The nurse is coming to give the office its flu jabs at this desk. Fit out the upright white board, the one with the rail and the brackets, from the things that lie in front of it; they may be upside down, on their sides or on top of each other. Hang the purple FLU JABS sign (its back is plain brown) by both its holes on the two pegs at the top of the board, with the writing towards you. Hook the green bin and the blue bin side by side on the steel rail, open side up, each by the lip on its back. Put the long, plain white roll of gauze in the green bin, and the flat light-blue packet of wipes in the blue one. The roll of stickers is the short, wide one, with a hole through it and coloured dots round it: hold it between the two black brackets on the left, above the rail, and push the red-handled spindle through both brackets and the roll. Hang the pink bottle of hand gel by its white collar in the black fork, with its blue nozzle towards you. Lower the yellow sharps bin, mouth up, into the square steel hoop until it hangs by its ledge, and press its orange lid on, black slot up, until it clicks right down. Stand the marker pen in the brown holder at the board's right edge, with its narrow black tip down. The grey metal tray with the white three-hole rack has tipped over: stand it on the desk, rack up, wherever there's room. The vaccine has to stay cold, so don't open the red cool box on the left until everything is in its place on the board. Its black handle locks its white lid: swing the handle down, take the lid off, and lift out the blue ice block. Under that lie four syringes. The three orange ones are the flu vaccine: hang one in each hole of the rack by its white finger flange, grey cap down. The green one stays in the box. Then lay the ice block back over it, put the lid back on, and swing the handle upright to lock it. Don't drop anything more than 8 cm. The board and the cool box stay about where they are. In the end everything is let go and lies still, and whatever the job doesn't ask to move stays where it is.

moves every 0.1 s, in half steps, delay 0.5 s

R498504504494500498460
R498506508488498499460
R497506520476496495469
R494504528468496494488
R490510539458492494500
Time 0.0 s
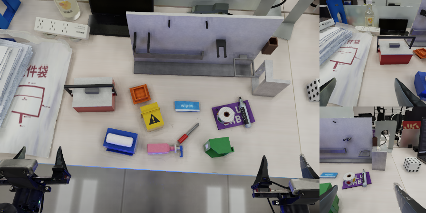C572 R575653269497512599600500503088 L427660276502527596600498499088

R490516543451492493500
R489528547444490493500
R489534547438490494500
R489540545440490496500
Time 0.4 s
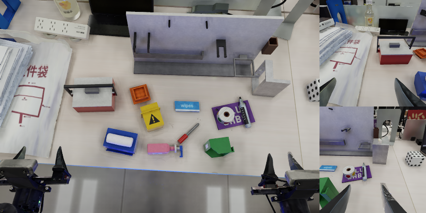C572 R574657272495530595600499506045 L427660276502527596600498499088

R488546543444490497500
R490550537454492499500
R492550535464494500500
R494544528478498499500
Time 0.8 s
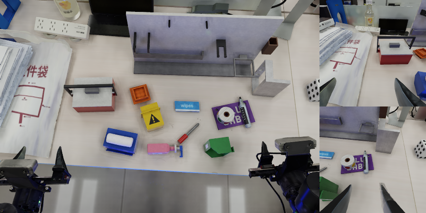C572 R572662281492562578599498512045 L427660276502527596600498499088

R495538524488498501500
R499522516
R499508512
R498500508
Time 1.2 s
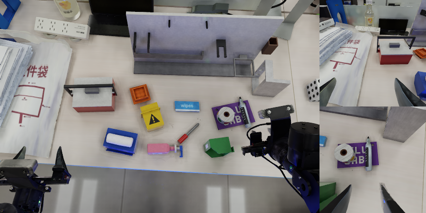C572 R570671289490583554598501517045 L427660276502527596600498499088

R500498504
hold
hold
hold
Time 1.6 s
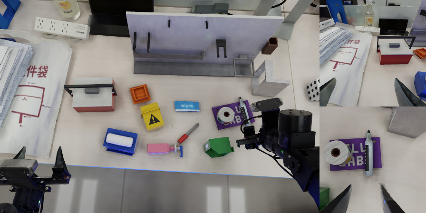C572 R569677292489586549598502518045 L427660276502527596600498499088

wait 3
R500506506
R499514512500502500500
R499528522
R500536528
R498538528
R498536528
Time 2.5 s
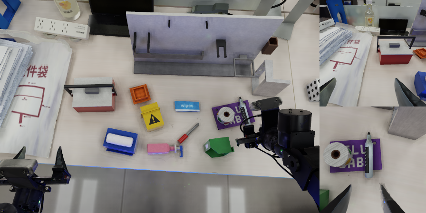C572 R569677292489586550598502518045 L427660276502527596600498499088

R497524520
R499514514
R500504508
R500504504
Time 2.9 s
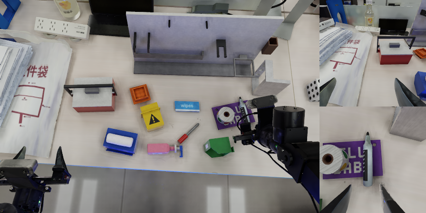C572 R569684296489587549598502518045 L427660276502527596600498499088

hold
hold
hold
hold
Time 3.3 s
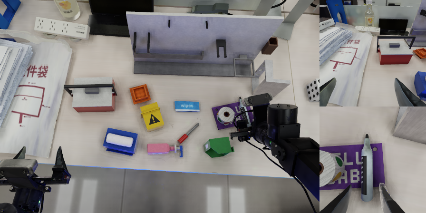C572 R568687299489586549598502518045 L427660276502527596600498499088

R500500500500502498463
R502500500500502498463
R502500500500500500477
R502500500500500500492
R500500500500500500492
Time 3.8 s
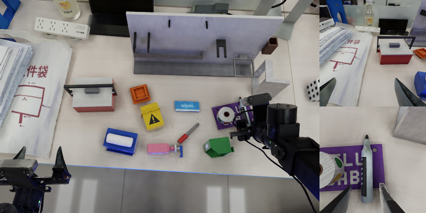C572 R568688299489586549598503518045 L427660276502527596600498499088

R500500500500500500492
hold
hold
hold
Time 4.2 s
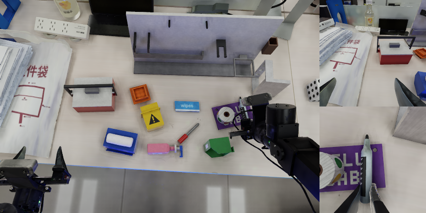C572 R568688299489586549598502518017 L427660276502527596600498499088

hold
R500490500
R500478500
R502454492500508506490
R501436482501514512490
R504422472500534528490
R506418464499548544490
R508416471497564558490
R509418481496570568490
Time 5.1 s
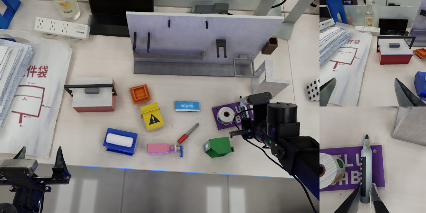C572 R568684299489586550599503516017 L427660276502527596600498499088

R510422495494572574490
R512424505492572577490
R513428517491570579490
R513430521489570579490
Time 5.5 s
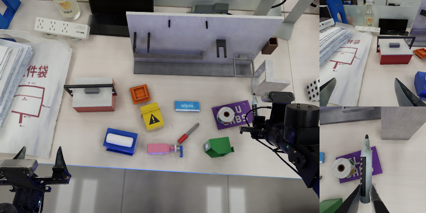C572 R570668295485582555596525490017 L427660276502527596600498499088

R512430529487568581490
R514434533485566583490
R514436541483562585490
R515438545483560587490
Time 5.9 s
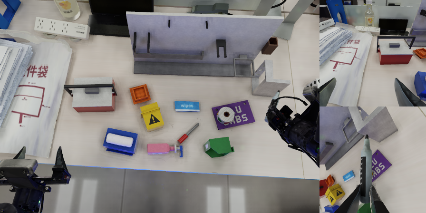C572 R573653297476575562562561450017 L427660276502527596600498499088

R515438555481556587490
R516438561479554589490
R516442573477552589490
R517446581477550589490
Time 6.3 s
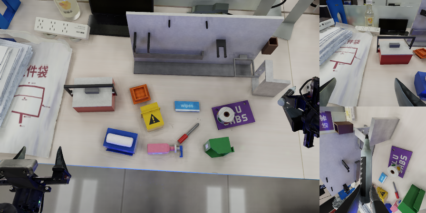C572 R577639305469566569501572431017 L427660276502527596600498499088

R515456593477542585490
R516462599479538579490
R509480594482528563490
R505490588485520551490
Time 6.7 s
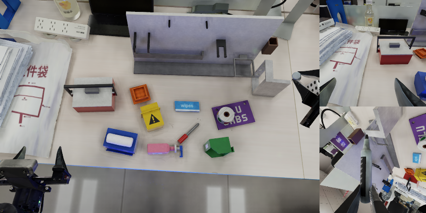C572 R582629317462556573442548434017 L427660276502527596600498499088

R500504572490512533490
R495514558495506520490
R494514542499502510490
R496514532
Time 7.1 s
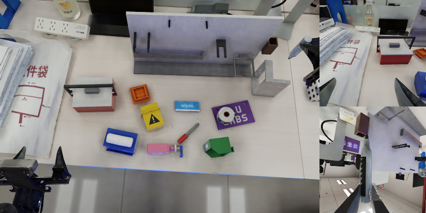C572 R586624335457547577414505449017 L427660276502527596600498499088

R497506520
R497502512
R498496506
R498494502
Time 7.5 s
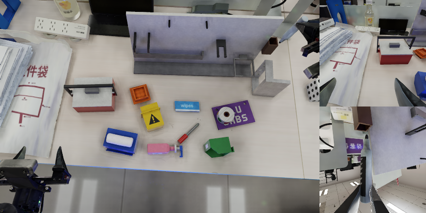C572 R586627347455545577412489455017 L427660276502527596600498499088

R500496502
R500496502
R500496502
R500496500
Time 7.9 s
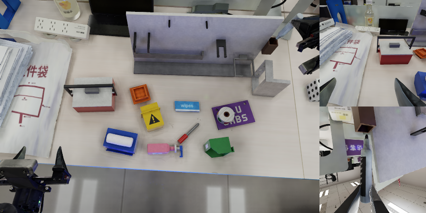C572 R586629350454545577412488454017 L427660276502527596600498499088

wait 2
R498504500
R498510502
R498514502500500498490
R498518500
R498520500
R498520498
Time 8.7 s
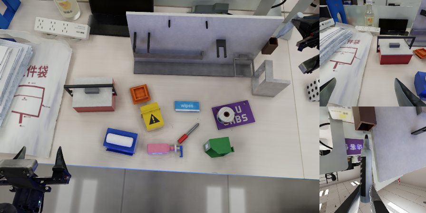C572 R586629350454544577412489454017 L427660276502527596600498499088

R498518500
R498520500
R498518500
R498520498
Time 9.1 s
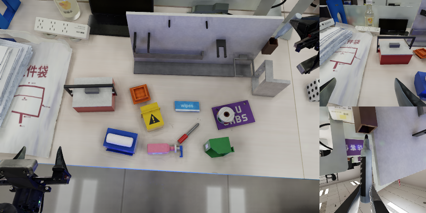C572 R586631350455544577412489455017 L427660276502527596600498499088

R496520498
R496518500
R496516500
R498518500
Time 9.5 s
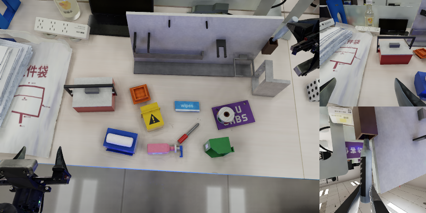C572 R585634351455544577412489455017 L427660276502527596600498499088

R498522498
R498520500
R498520500
R498520500
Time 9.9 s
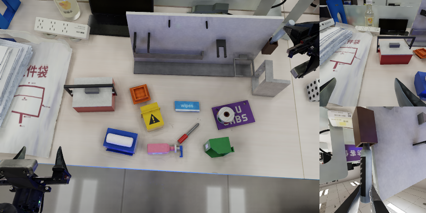C572 R585637351455544578412490454017 L427660276502527596600498499088

R498522498
R498522498
R498522500
R498516500
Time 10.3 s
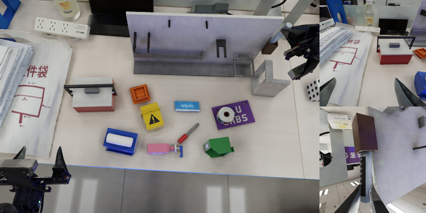C572 R584639351455544578412490454017 L427660276502527596600498499088

R498510500
R498506498
R498506498
R498506498
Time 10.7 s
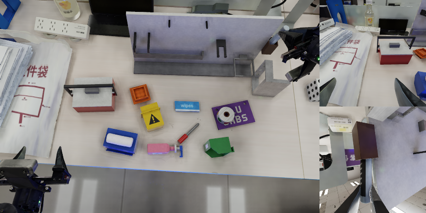C572 R584642350455544578412490454017 L427660276502527596600498499088

R498506498
R498504498
hold
hold
hold
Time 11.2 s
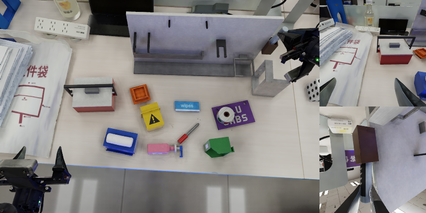C572 R584643351455544578411490455017 L427660276502527596600498499088

R500500500500500500540
R500500500500500500540
R502498496500500500540
R506496492500500500534
R513488479500500500521
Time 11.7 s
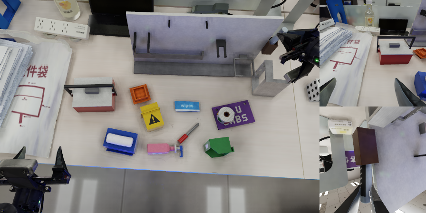C572 R584644350455544578411490455017 L427660276502527596600498499088

R520476467502500500509
R527466452504496494500
R529466442503492488500
R514470425504482468500
